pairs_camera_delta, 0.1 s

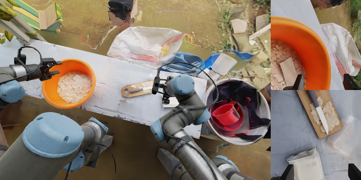R 169 7 795, -2 8 100, 22 -97 8, 87. L -436 -129 789, 51 -29 81, 51 -66 -56, 68. Camera 923, 0 -25 -97

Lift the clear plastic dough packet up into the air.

R: position x=+69 y=+27 z=+52 rotation rx=-5.9 ry=-10.8 rz=+0.7 grip=-1 | L: position x=+0 y=+0 z=+0 grip=-1
